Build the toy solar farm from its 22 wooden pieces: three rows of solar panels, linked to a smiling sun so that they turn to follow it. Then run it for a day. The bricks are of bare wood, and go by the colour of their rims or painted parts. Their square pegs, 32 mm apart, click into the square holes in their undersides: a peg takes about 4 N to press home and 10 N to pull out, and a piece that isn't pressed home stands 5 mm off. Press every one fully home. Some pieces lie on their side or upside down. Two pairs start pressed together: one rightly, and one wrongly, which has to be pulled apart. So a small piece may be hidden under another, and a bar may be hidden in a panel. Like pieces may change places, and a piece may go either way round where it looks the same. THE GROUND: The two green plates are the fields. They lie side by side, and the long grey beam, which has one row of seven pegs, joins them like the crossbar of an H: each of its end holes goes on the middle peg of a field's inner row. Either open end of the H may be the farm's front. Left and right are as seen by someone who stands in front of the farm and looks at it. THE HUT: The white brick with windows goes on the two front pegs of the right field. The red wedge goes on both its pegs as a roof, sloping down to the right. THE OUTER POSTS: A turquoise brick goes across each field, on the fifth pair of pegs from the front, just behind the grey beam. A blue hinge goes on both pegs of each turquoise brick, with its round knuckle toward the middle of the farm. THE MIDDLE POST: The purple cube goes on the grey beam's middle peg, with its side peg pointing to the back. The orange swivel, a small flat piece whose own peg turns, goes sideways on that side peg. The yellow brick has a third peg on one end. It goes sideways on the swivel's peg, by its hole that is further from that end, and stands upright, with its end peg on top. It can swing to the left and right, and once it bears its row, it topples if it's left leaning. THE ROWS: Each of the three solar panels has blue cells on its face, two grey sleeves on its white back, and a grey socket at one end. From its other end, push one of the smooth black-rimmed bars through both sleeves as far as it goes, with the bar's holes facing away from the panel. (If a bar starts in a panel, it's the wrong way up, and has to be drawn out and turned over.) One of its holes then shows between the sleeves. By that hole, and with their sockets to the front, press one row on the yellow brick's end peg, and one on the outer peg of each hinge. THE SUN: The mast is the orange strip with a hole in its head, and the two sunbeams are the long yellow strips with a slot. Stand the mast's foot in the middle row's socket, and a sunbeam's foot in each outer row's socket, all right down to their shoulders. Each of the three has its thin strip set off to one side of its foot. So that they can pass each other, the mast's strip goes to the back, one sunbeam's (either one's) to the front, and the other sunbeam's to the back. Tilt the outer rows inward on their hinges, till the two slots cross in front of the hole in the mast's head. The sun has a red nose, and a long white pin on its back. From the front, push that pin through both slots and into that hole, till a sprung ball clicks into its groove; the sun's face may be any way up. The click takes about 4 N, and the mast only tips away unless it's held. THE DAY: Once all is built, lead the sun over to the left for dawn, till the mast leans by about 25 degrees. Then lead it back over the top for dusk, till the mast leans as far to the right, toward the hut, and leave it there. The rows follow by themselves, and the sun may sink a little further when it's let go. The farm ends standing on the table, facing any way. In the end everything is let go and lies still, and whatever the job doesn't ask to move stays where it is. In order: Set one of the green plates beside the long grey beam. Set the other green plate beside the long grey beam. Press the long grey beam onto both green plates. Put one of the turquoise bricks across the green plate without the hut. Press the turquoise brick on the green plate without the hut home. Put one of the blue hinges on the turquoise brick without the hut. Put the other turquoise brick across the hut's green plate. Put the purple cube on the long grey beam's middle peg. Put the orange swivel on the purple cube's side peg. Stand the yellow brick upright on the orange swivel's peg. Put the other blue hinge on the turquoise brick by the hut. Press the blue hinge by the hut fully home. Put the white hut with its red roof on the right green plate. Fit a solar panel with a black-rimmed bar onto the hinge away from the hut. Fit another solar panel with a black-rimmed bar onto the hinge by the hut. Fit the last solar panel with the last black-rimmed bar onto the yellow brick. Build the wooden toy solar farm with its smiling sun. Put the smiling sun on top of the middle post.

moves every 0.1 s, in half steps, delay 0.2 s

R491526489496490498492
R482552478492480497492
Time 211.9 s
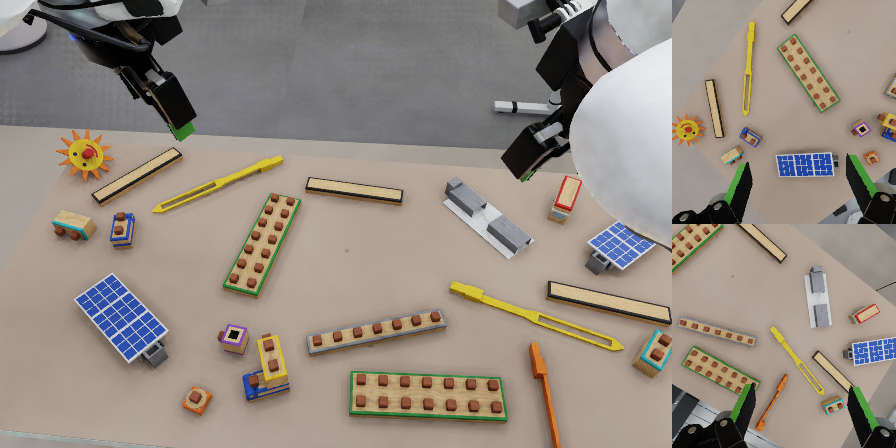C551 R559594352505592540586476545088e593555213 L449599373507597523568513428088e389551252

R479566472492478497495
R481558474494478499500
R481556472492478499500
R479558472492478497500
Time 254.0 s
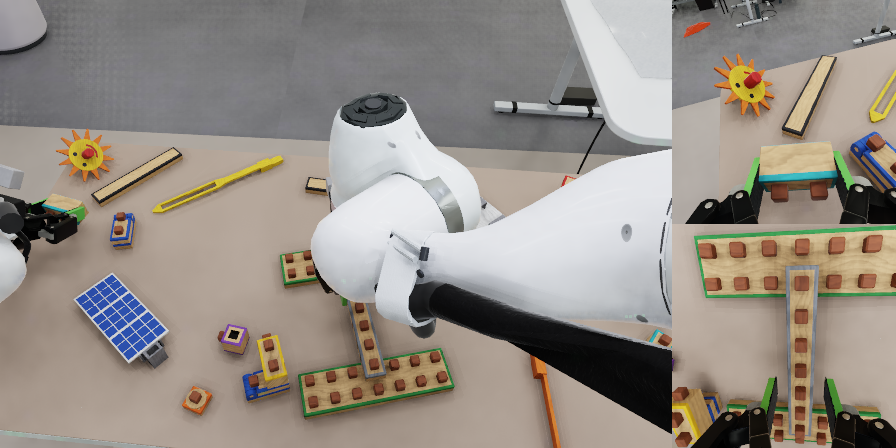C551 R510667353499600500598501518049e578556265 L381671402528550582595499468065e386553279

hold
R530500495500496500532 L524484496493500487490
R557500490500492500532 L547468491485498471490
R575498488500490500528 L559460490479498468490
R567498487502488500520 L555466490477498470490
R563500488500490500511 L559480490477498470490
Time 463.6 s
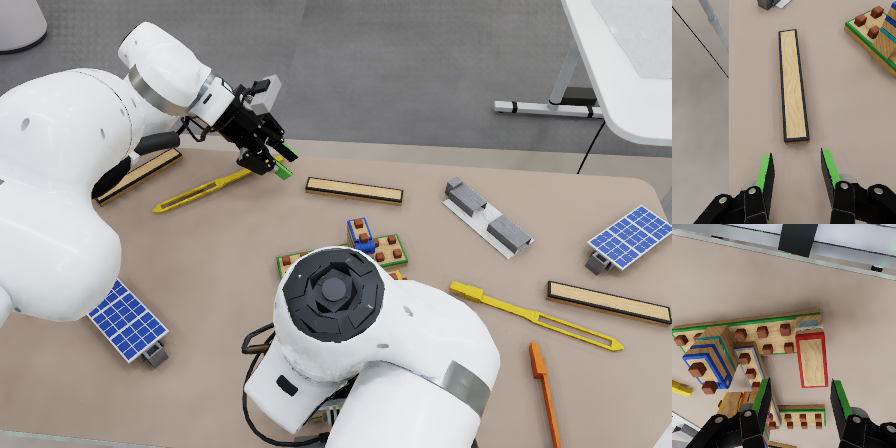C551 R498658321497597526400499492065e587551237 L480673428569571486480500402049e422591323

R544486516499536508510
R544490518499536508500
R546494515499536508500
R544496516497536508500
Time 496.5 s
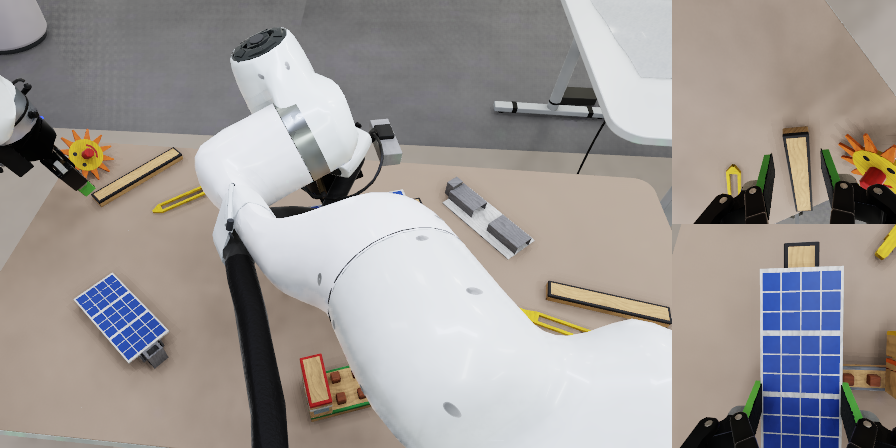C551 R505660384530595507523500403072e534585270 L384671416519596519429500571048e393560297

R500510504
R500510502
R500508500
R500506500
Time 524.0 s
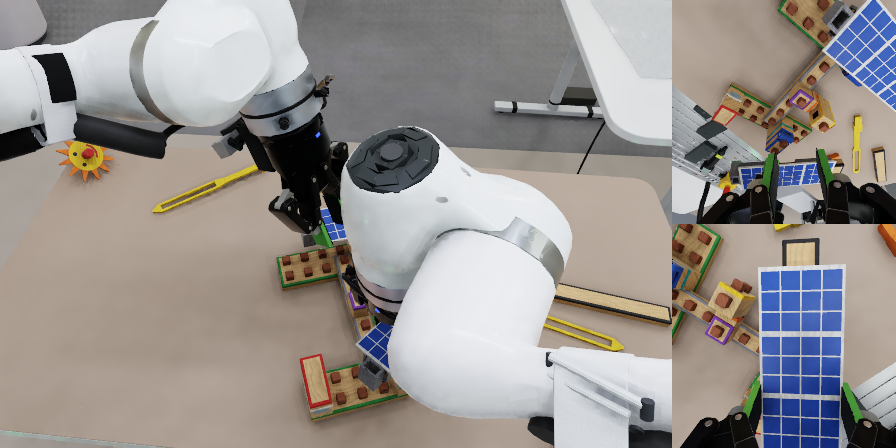C551 R522651325515599509569496428072e605552251 L500632355529594481554500584040e403553276

R497506492506538495490
R497506492504536496490
R495506492505536493490e483500512
R495506494507538493490e483500514
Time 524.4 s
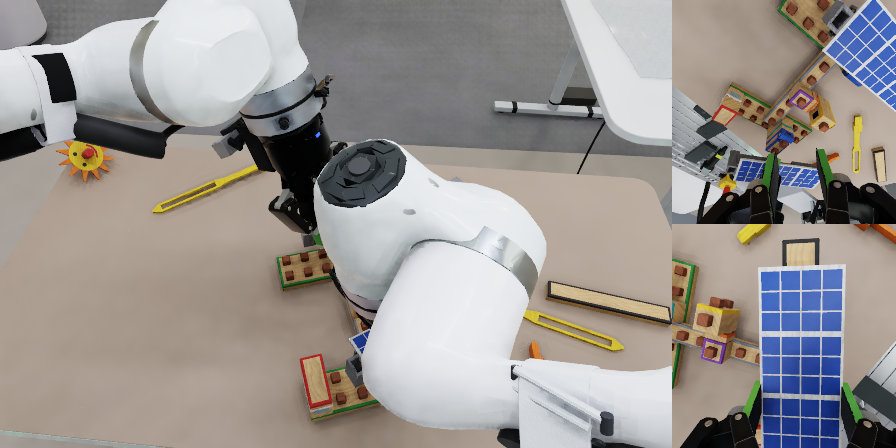C551 R521652323520598508547498412072e601552251 L500632355529594481554500584040e403553276

R498510496506522495490
R500514500502508500490
R502516500500506500490
R500516498
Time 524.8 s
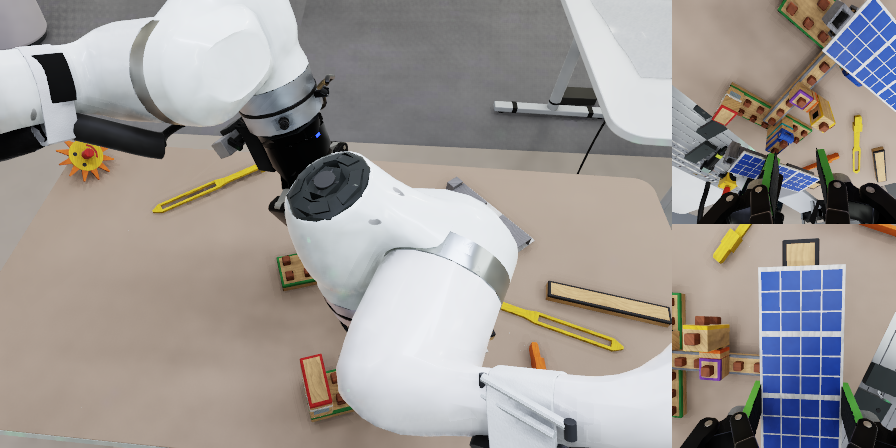C551 R520654322525597507527500404072e597552252 L500632355529594481554500584040e403553276

R498516498500504500490
R498516498502506500490
R500510498
hold
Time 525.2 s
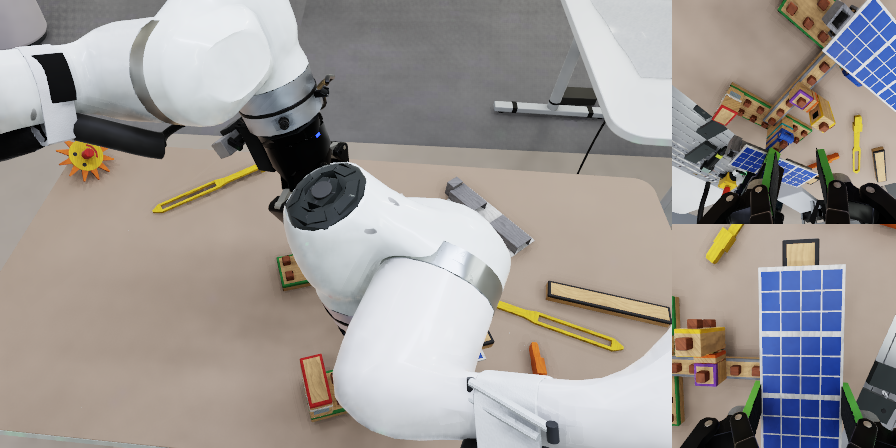C551 R520657322526596506524500403072e595552252 L500632355529594481554500584040e403553276

hold
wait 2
R504506502
R504512500500500498490
R502516500
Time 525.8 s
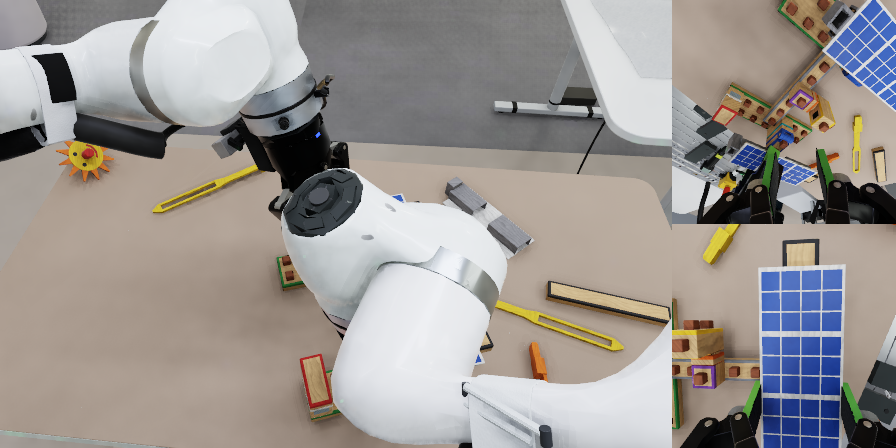C551 R520658322526596507523500403072e595552252 L500632355529594481554500584040e403553276

R500512502
R500508502
R500506502
R500508500
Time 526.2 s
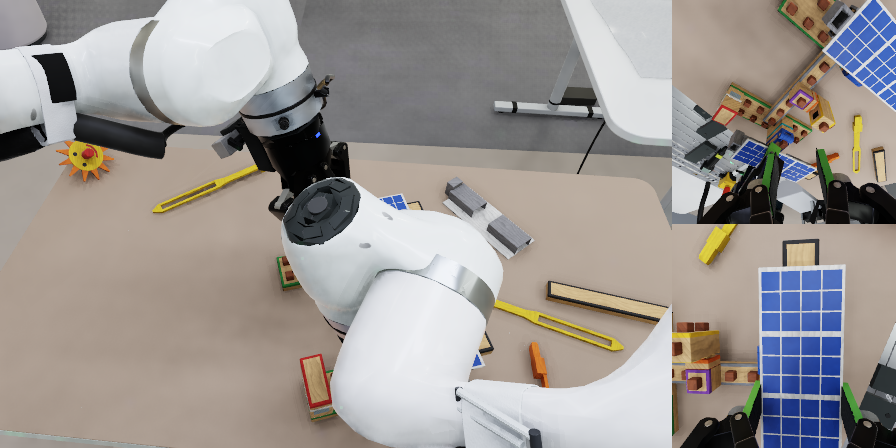C551 R520660321527596506523500403072e594552252 L500632355529594481554500584040e403553276

R500508500
R498508502
R500508500
R500506500
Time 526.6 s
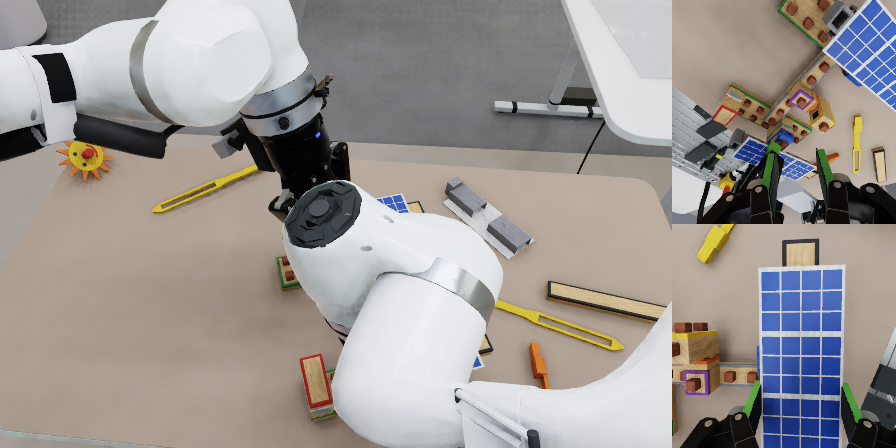C551 R520661322527596507523500403072e593552253 L500632355529594481554500584040e403553276

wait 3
R500504500
R500508500
R500510500
R502512500
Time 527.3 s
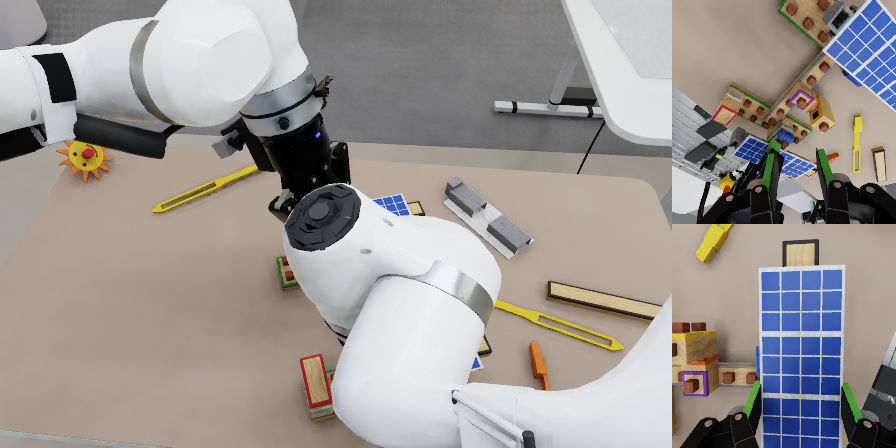C551 R520662322527596507523500403072e593552253 L500632355529594481554500584040e403553276

R502512498
R502512498
R502508498
R502506500
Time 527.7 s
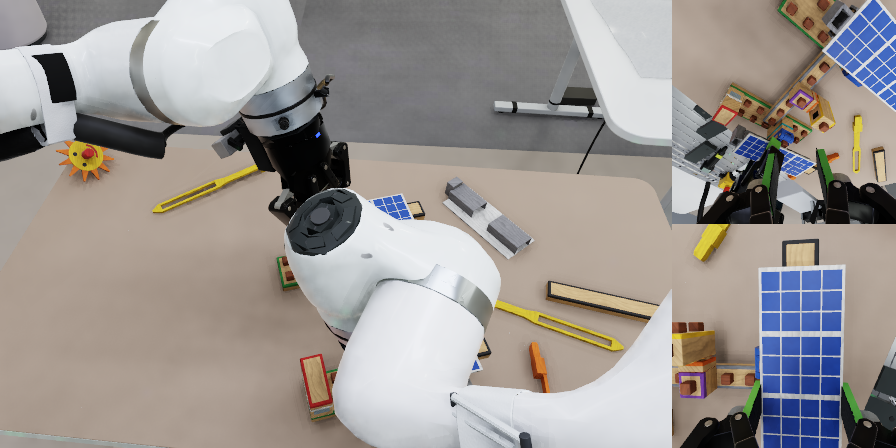C551 R520664322527596507523500403072e592552253 L500632355529594481554500584040e403553276

R502502500
R500500500
R500500500500500498516
R500500500500500498516
R500500500500500500516
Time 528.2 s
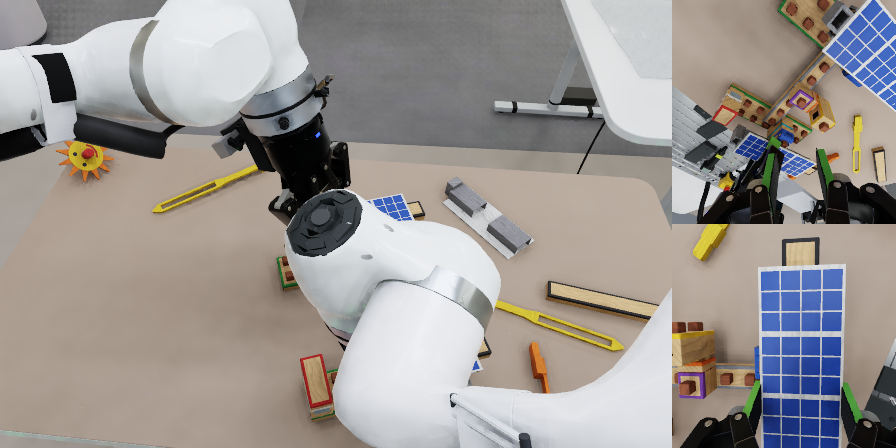C551 R520664322527596507523500403072e592552253 L500632355529594481554500584040e403553276

R500500500500500500510
hold
hold
hold
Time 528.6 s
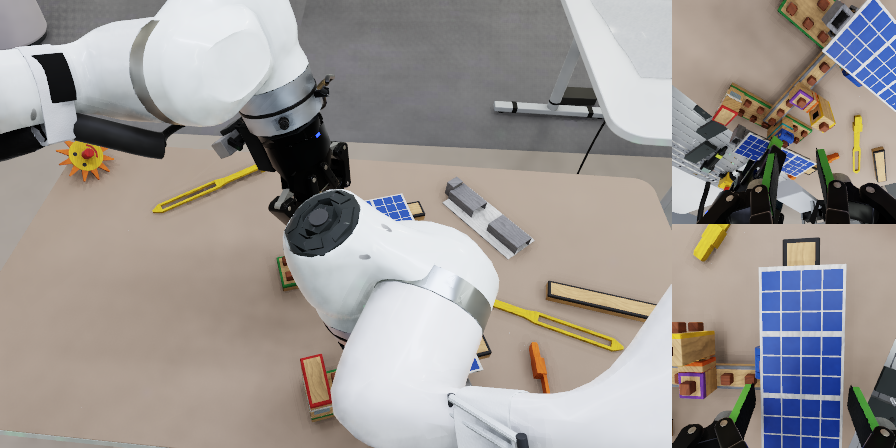C551 R520664322527596507523500403088e592552253 L500632355529594481554500584040e403553276

R498494500
R496488498
R494474497
R491464495
R488454497
R486448497
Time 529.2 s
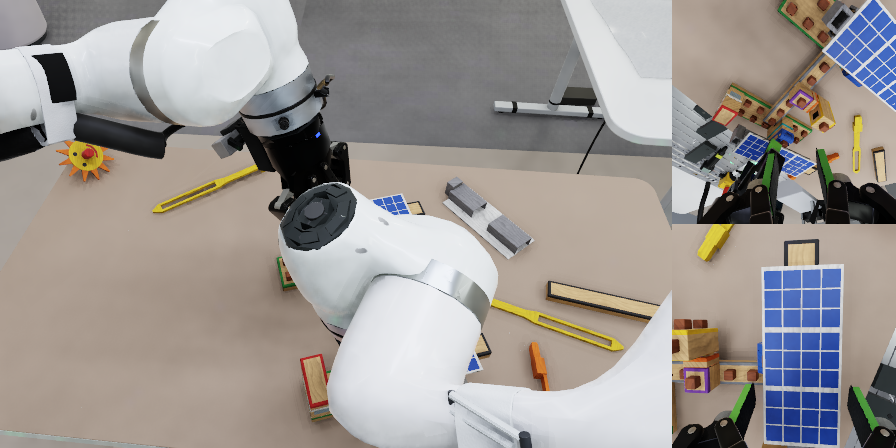C551 R519660321527596507523500403088e593552252 L500632355529594481554500584040e403553276

R506456517492486503467
R526464538486472503467
R542478556484470506470
R536482553484470506480
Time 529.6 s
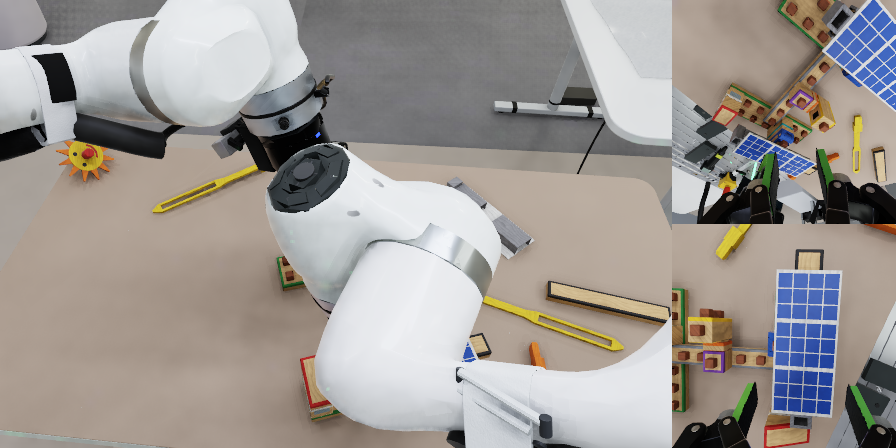C551 R519651323526596505530497405080e595552252 L500632355529594481554500584040e403553276

R531488551484468506489e506504517
R534492555484468506500e498504520
R536496555484470506500
R534496555484470506500
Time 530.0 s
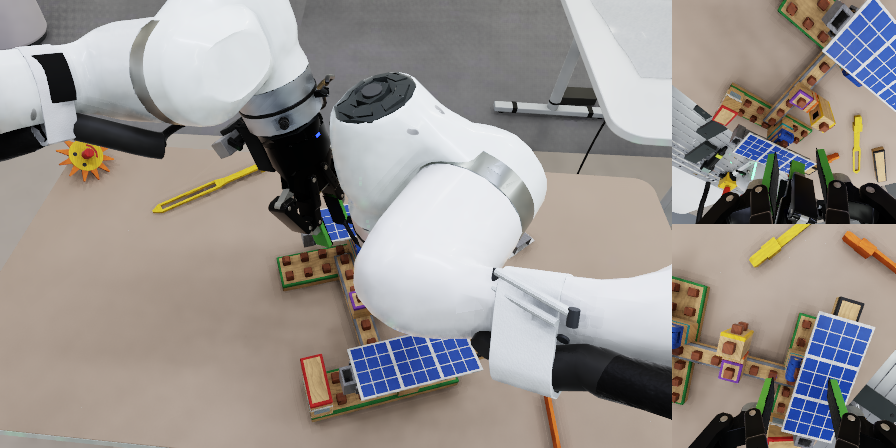C551 R527647335521598500552489415055e597552255 L500632355529594481554500584040e403553276

R534498557484470504500
R534498557486470503500
R532498555486468505500
R534498555484468506500
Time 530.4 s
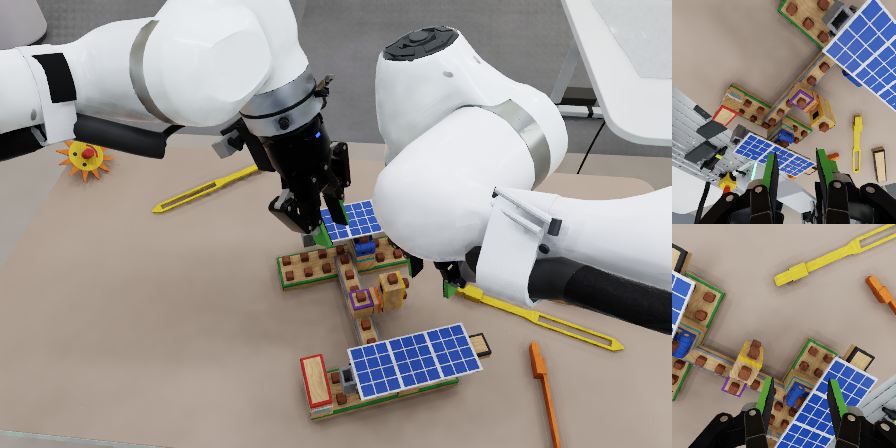C551 R535647347517598493571483431055e592553257 L500632355529594481554500584040e403553276

R536498557484470506500
R534500559484470506500
R534500555484470506500
R538498556484470506500
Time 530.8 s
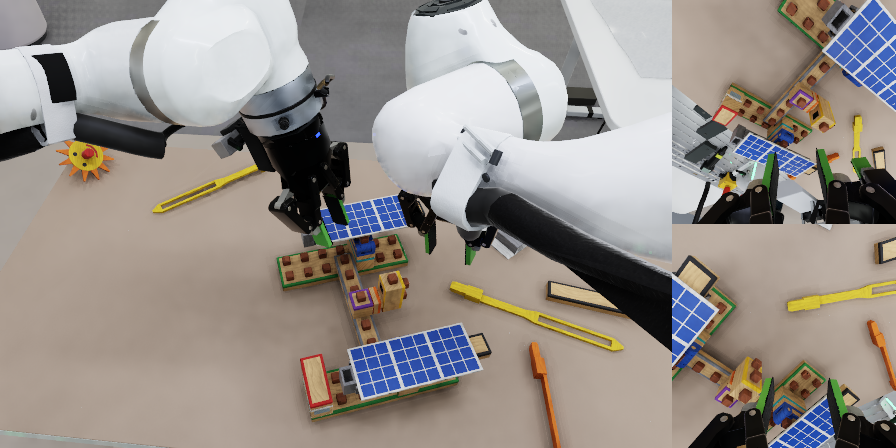C551 R543647358516598486585480452055e577555260 L500632355529594481554500584040e403553276

R534496557484468506500e431544549
R534498557484468506500e442548558
R534500557484470504500
R534500557484470506500
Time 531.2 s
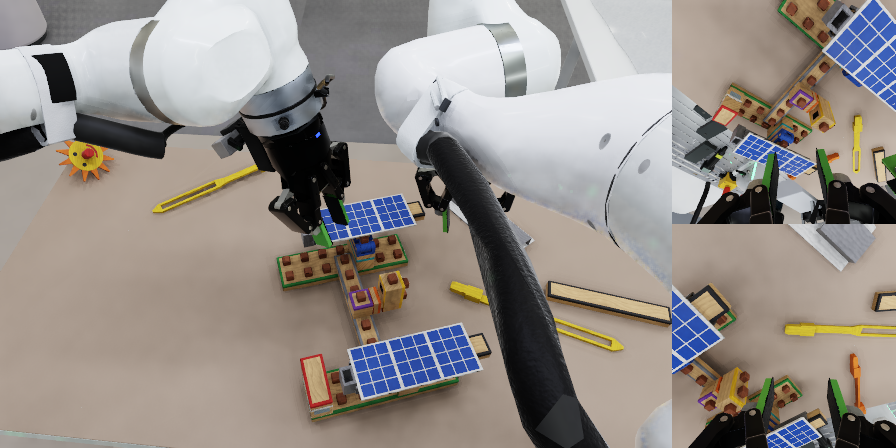C551 R551647370515597479595480476055e563563269 L500632355529594481554500584040e403553276

R536500557484470506500
R534504557484468506500
R534512557484468504500
R534514557484470506500
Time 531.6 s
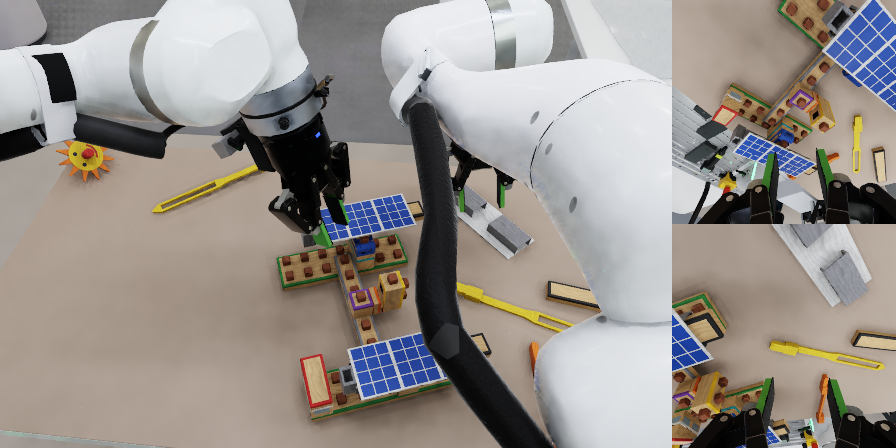C551 R559648381517594472598482501055e558573283 L500632355529594481554500584040e403553276

R534518555484470506500
R532522553484470506500
R527536546484468504500
R524544540484470506500
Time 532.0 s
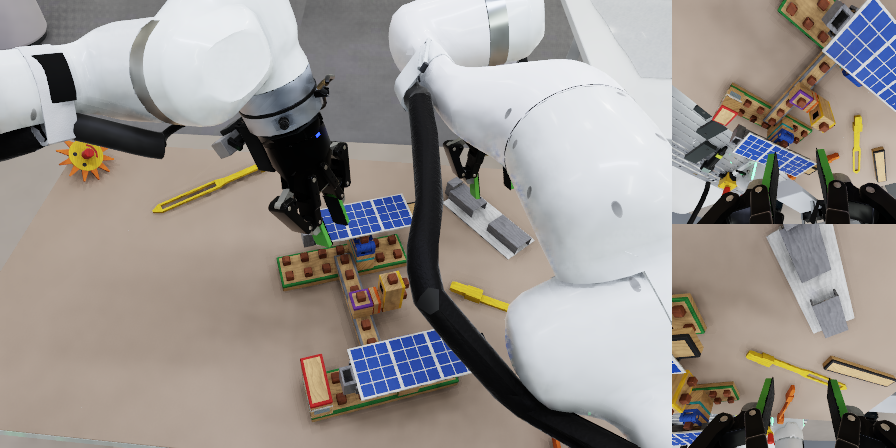C551 R566652393521592466596488526055e561586298 L500632355529594481554500584040e403553276

R512526523492484503500
R510522517494486503500
R505524514492480503500
R512538517490480501500
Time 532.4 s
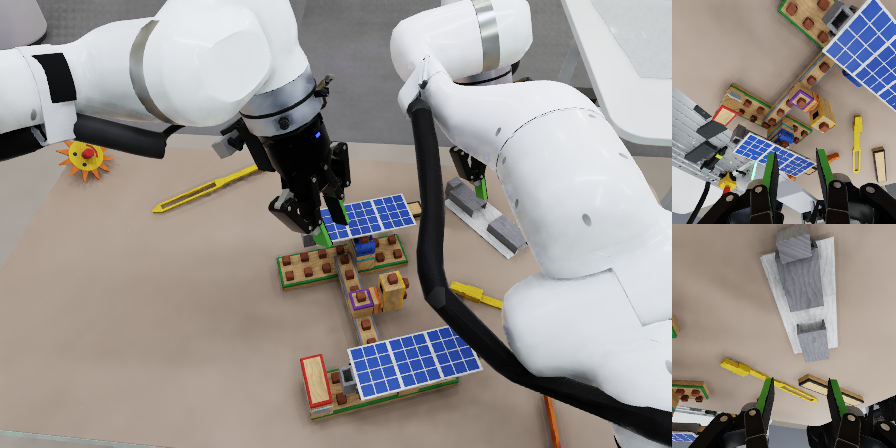C551 R571659399524589462590494543055e567601310 L500632355529594481554500584040e403553276

R512528515494490501500
R509512507498494502500
R504508500498494502500
R504520498
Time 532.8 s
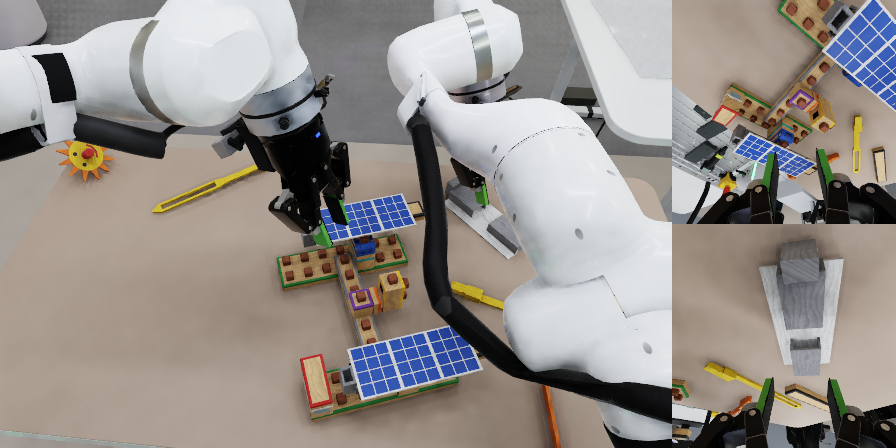C551 R573665402527588460585498553055e570609314 L500632355529594481554500584040e403553276

R508520501498496498500
R508512503498496500500
R508512503498496500500
R506514501498496500500
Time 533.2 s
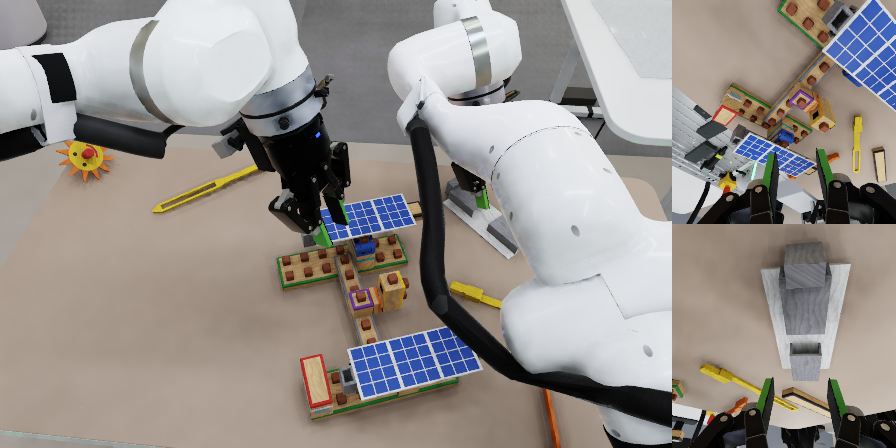C551 R573668402528587460583499556055e569608314 L500632355529594481554500584040e403553276

R504512502
R502508502
hold
hold
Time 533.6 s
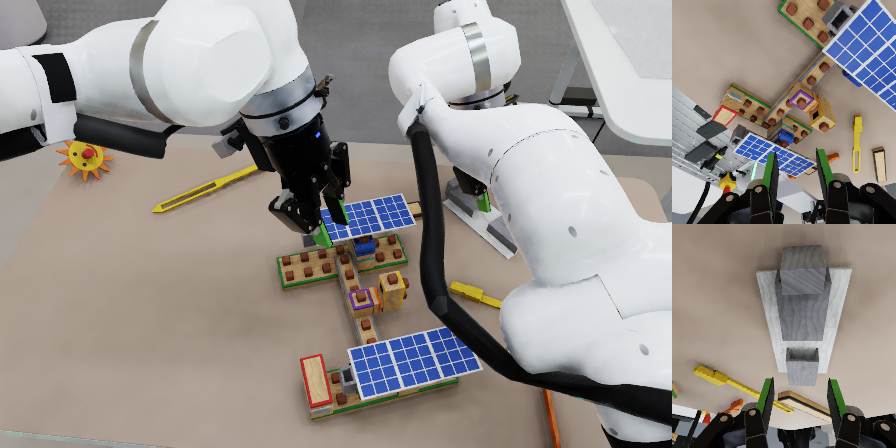C551 R574670402528587459582500557055e569609314 L500632355529594481554500584040e403553276

hold
R511522491502496500500
R518544480
R517548474
R512534481
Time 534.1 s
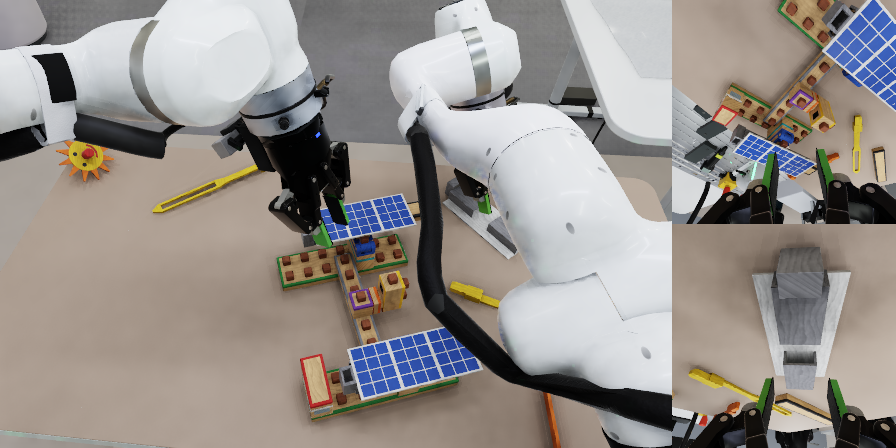C551 R575673401529587460581500558055e567607313 L500632355529594481554500584040e403553276

R511518493
R509514493
R502508496
R500504498
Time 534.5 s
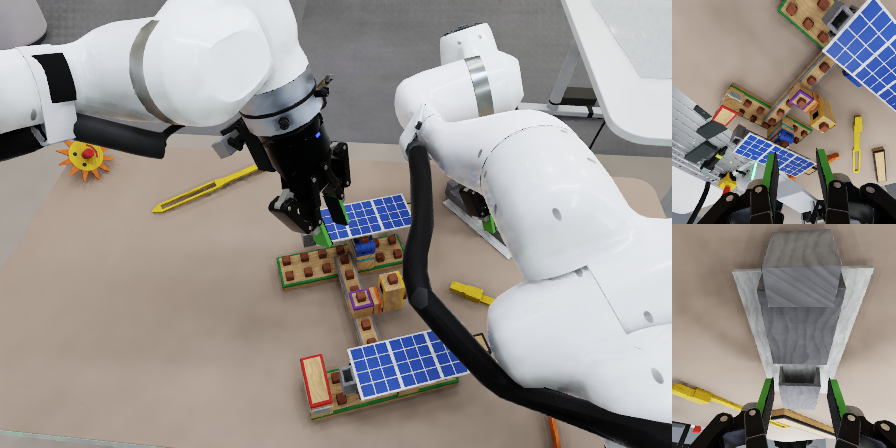C551 R578680398529587460581500558055e562601308 L500632355529594481554500584040e403553276

R502500500500500500492
R504500500500500500492
R502500500500500500460
R500500500500500500460
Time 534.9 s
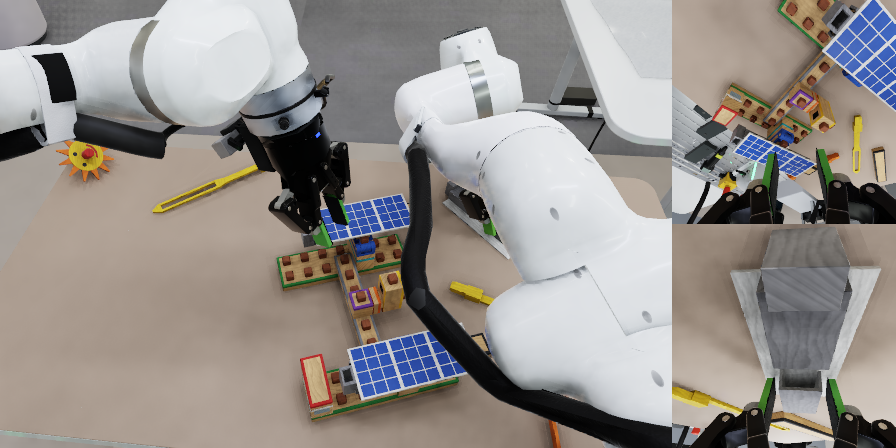C551 R578681397529587460581500559049e562600308 L500632355529594481554500584040e403553276

R500500500500500500460
R500500500500500500461
R500492500500500500461
R500484500500500500461
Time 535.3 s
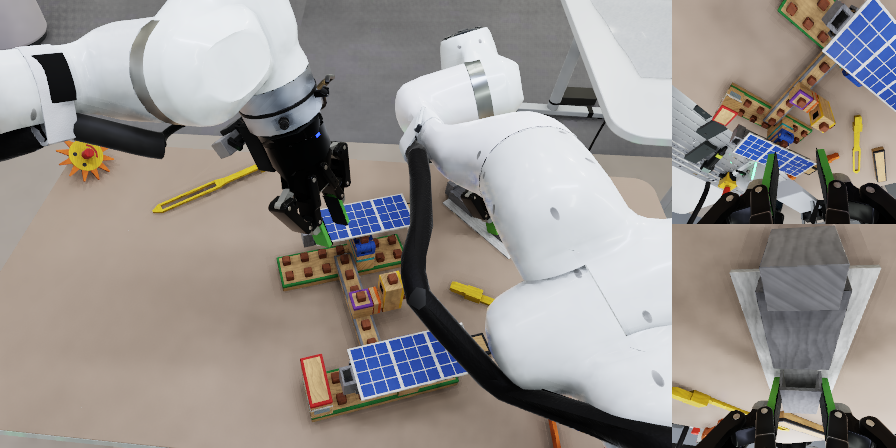C551 R578681397529587460581500559039e562600308 L500632355529594481554500584040e403553276

R500450498
R500420498
R500440498
R502484500
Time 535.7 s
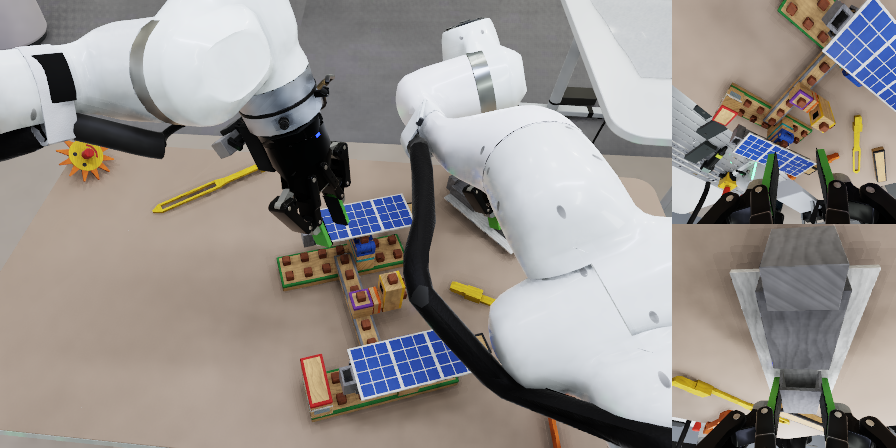C551 R578675397529587461581500559039e562599307 L500632355529594481554500584040e403553276

R504516502
R500508502
R498494502
hold
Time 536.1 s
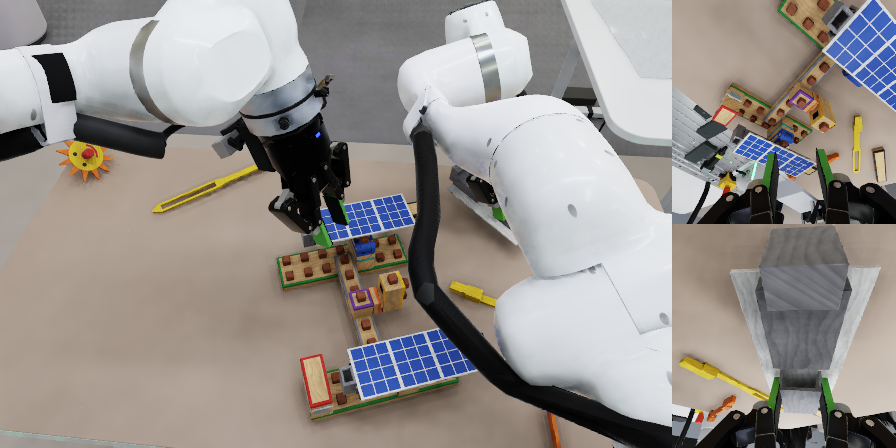C551 R578670397529587460581500559039e563598307 L500632355529594481554500584040e403553276

hold
hold
hold
hold
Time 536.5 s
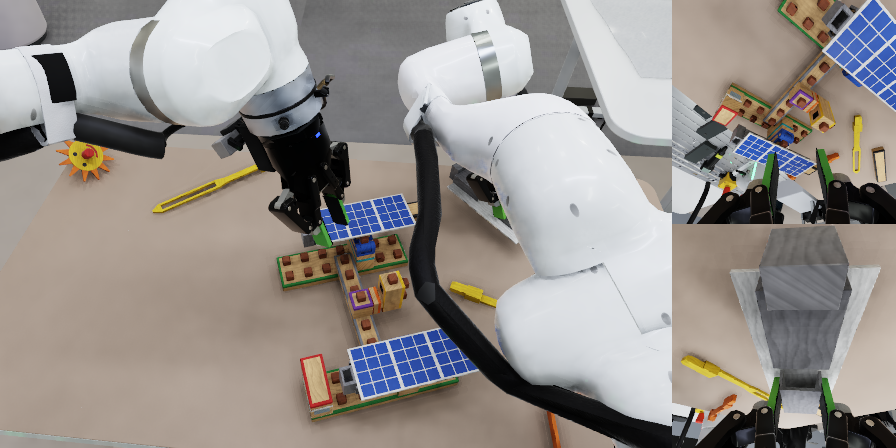C551 R578670397529587460581500559039e563597307 L500632355529594481554500584040e403553276

hold
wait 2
R494484497507488507490 L494500505493500489540
R489468495516476514490 L487500509483500476540
R487456487520472518490 L479504512481502468540
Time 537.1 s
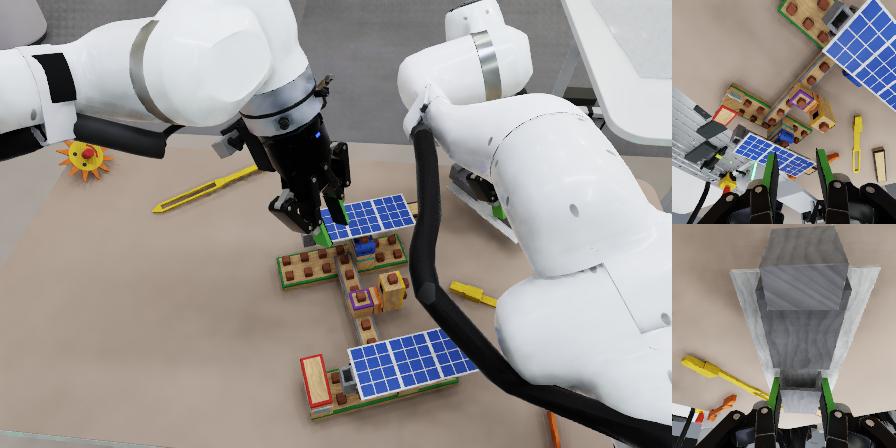C551 R578670398529588461580500560039e563595306 L500631355531593480554500584041e403553277

R490462483518472518490 L483502510481502470531
R495472490518472518490 L490500505481500472522
R493472491518474518490 L487500509481500470513
R489466487518474520490 L483502512481500470500
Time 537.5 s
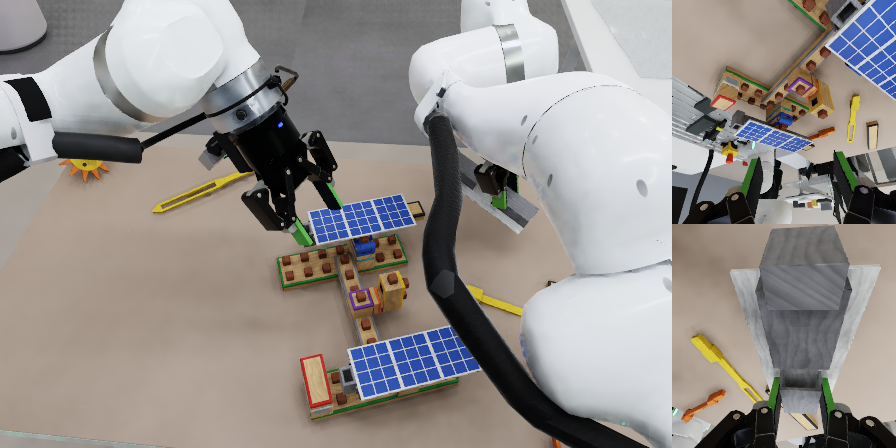C551 R575661397523595478566501575039e563579293 L496631357549581468554500584074e401553279

R489466489520474520490 L485502510481502470500
R491470491520476520490 L489500509483502470500
R491470489520476520490 L487500511483500470500
R485472487518476522490 L485500510481500472500
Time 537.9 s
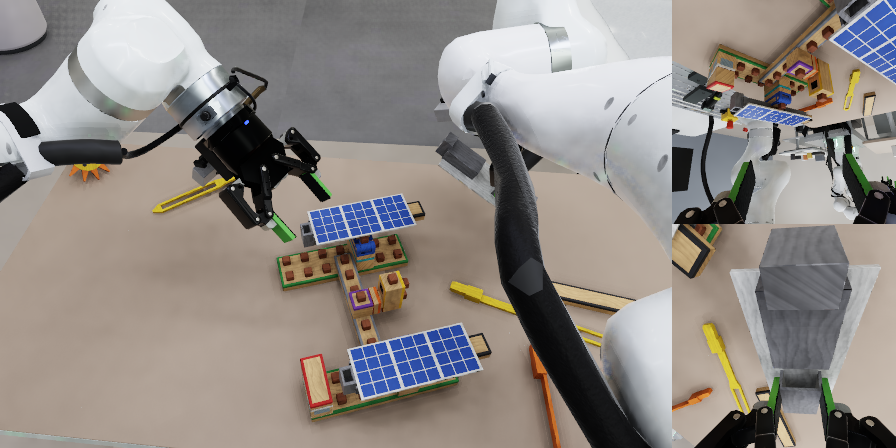C551 R572653396511599496550499587039e569566280 L493631359565563457555500584083e402555283

R482474486518476522490 L485500510481500472500
R476480484521478524490 L498508504486500477500
R472484483521480524490 L508516499492500485500
R468488479521478526490 L512510495497500494500
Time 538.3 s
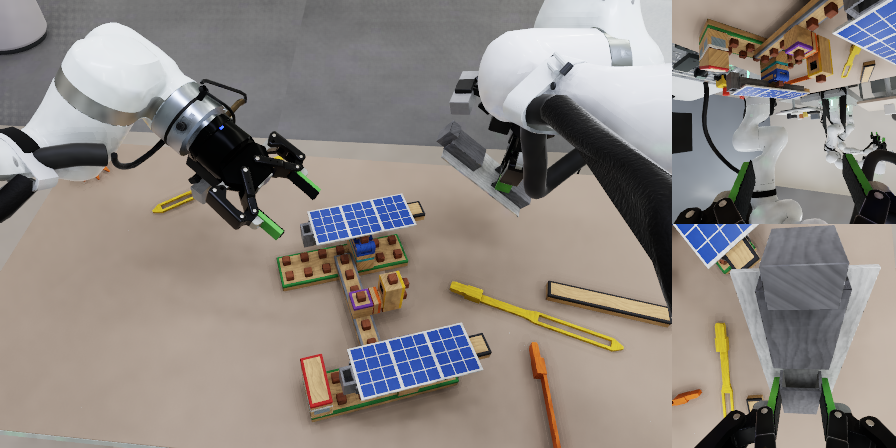C551 R569646394494599510534493594039e580558270 L490631361576542451554501584083e403557289

R468488481519478526490 L504502498
R466492481519480526490
R466494479519482526490
R462496478521482528490 L498504502
